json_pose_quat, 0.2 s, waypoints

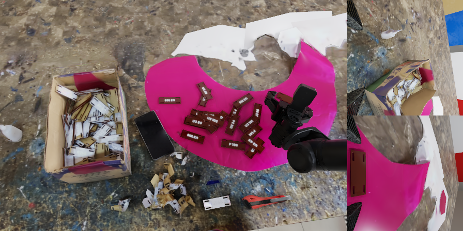R 529 -497 10, 68 -53 -50, -61 -79 1, 95. L 264 449 241, 75 -29 -59, -35 -94 2, 95. Camera 153 -17 757, 43 -6 -90, -14 -99 0
{"right": {"position": [0.529, -0.497, 0.010], "rotation": [0.165, 0.819, -0.279, 0.473], "gripper": 0.095}, "left": {"position": [0.264, 0.449, 0.241], "rotation": [0.087, 0.878, -0.154, 0.445], "gripper": 0.095}}

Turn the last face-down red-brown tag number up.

{"right": {"position": [0.529, -0.497, 0.007], "gripper": 0.088}}
